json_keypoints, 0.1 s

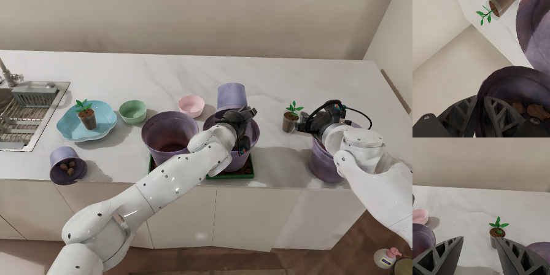R 613 -328 305, 92 7 -38, 7 -100 -1, 34. L 673 -152 271, 85 -50 -18, 21 62 -75, 4. Camera 3 1 877, 67 -3 -74, -3 -100 2
{"right": {"points": [501.8, -335.7, 350.2, 610.8, -301.0, 305.0, 614.5, -354.6, 304.7]}, "left": {"points": [571.5, -92.3, 293.2, 675.5, -144.8, 262.0, 670.5, -160.0, 280.3]}}

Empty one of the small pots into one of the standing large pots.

{"right": {"points": [501.9, -335.5, 350.2, 610.8, -300.4, 305.0, 614.5, -355.1, 304.7]}, "left": {"points": [560.0, -92.3, 268.1, 666.0, -146.6, 250.5, 660.0, -159.3, 264.8]}}
